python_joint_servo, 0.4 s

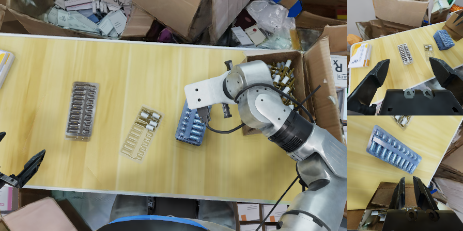R joints -58 -43 49 -8 -18 37 80, 306 -90 120, 14 20 -97, 94 27 19, 14. L joints 35 44 73 -44 -42 64 -60, 166 281 207, 75 -32 -58, -37 -93 4, 81. Camera 113 -3 753, 22 1 -98, 4 -100 0
right.servo_j([-1.009, -0.749, 0.850, -0.136, -0.310, 0.654, 1.395])
right.gripper.move(0.014)
left.servo_j([0.610, 0.775, 1.277, -0.767, -0.739, 1.114, -1.048])
left.gripper.move(0.081)

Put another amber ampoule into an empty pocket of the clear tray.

right.servo_j([-1.021, -1.021, 0.776, 0.478, -0.039, -0.475, 1.384])
left.gripper.move(0.082)
